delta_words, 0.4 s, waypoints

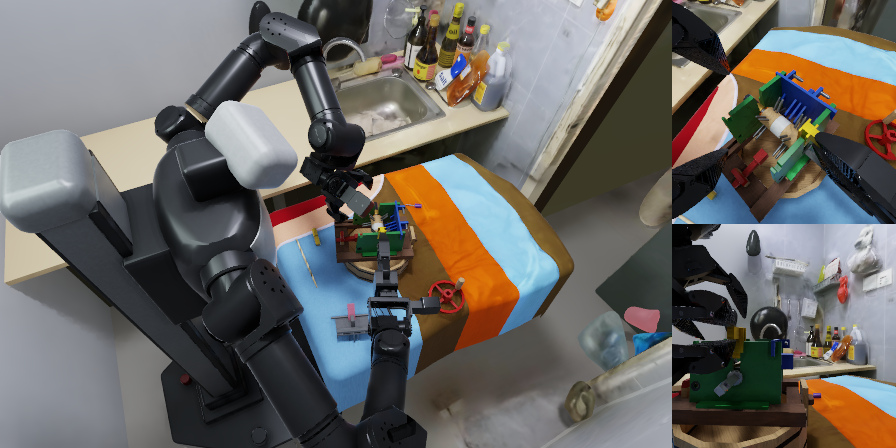R 121 942 610, 1 0 100, 0 100 0, 16. L 64 937 723, 42 86 29, -61 51 -61, 92. Camera 1146, 0 82 57, 100 0 0

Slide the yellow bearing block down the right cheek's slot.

R left 1 down 13 near 1 tipaway 0 close 16 L right 0 close 1
